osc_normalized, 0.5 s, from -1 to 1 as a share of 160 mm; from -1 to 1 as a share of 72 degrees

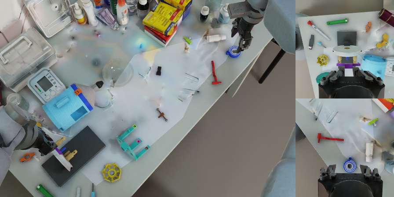R 468 -627 95, 2 7 -100, 91 -42 -1, 67. L 487 102 246, 2 -17 -98, 99 12 0, 22. Camera 126 24 1280, 28 -21 -94, -59 -81 0

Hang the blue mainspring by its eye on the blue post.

[0.003, -0.092, -0.135, -0.034, 0.008, -0.034, -0.31, 0.000, 0.000, 0.000, 0.000, 0.000, 0.000, 1.00]
